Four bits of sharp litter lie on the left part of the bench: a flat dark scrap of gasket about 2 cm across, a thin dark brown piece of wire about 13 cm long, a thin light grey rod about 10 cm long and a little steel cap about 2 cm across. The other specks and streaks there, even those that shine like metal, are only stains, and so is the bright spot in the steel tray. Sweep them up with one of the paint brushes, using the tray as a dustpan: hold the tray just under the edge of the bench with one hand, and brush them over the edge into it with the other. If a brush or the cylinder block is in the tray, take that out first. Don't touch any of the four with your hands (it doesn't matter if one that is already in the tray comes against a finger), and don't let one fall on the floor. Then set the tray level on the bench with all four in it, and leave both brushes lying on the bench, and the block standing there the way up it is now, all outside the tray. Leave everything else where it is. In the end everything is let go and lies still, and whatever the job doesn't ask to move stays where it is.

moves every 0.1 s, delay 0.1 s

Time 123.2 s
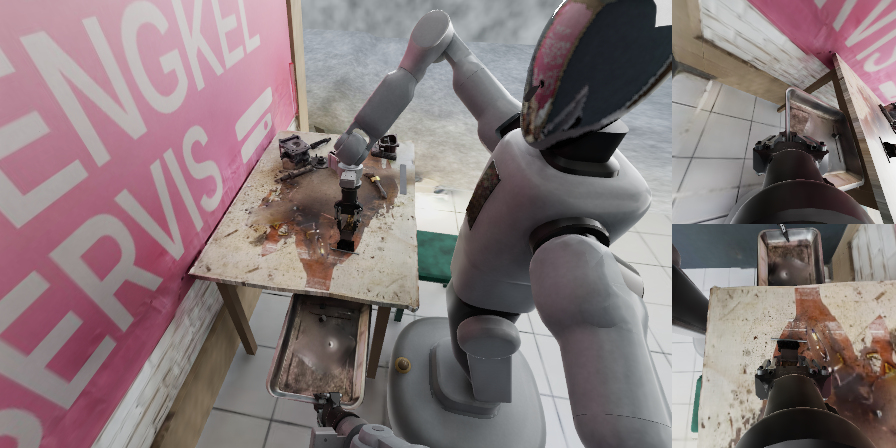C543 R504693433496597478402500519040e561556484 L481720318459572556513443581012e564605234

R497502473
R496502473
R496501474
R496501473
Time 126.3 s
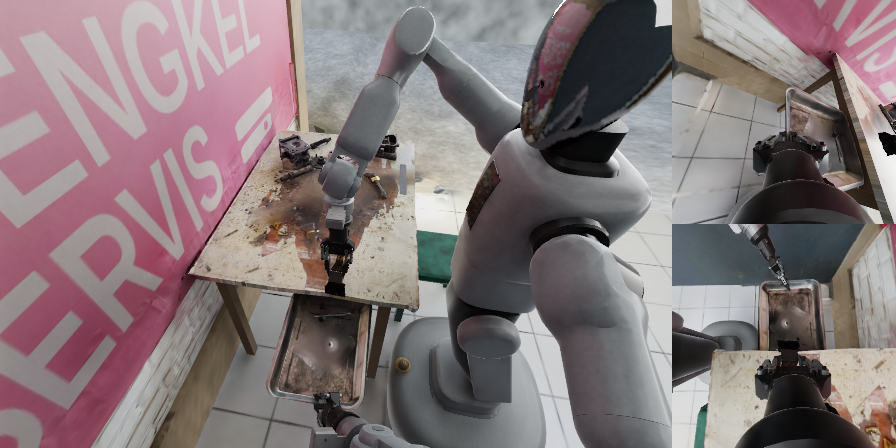C543 R495684389494597475402499522040e542548458 L481719317459571558513442580012e565604233

R497494537495510504490 L493503459
R497494534495509504490e525494527 L493503458
R497494534495508504490e526495525 L496494467
R497494535496509504490 L497485473
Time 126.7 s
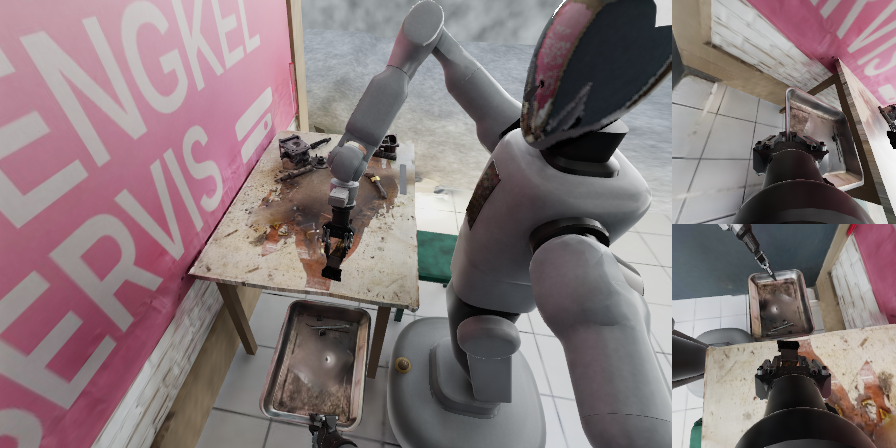C543 R494682401486594470406496533040e550548469 L479719304459571557513443581012e567600233

R496495535495509504490 L497473486
R497495534495509505490 L497466495
R497496535495509505490 L499463501
R497497533495509504490 L500464501
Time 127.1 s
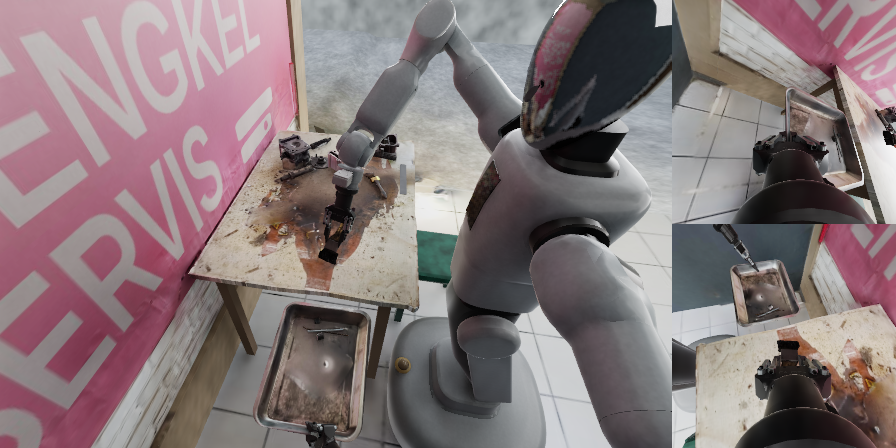C543 R492680417474590466412493547040e564550482 L478704300459572557512443581012e572591231

R496499534495509504490 L500465500
R495499535495509504490e533518528 L500465501
R496500536495509504490e534520527 L501468508
R495500535494509505490 L502470515
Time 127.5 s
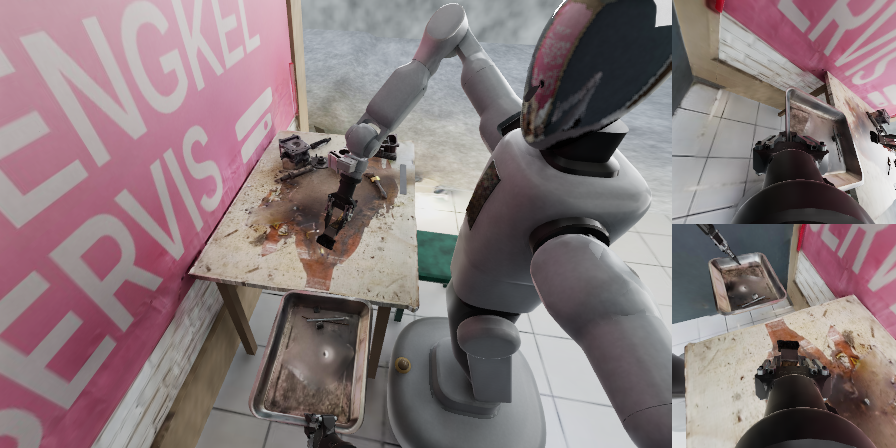C543 R491680429466587463418491556040e575555491 L478692301459572556512443581012e576586231

R495502534494509505490 L505482526
R496503535495510504490 L505491532e495500501
R496503536495509504490 L506498536e491505500
R494503536495509504490 L506500538
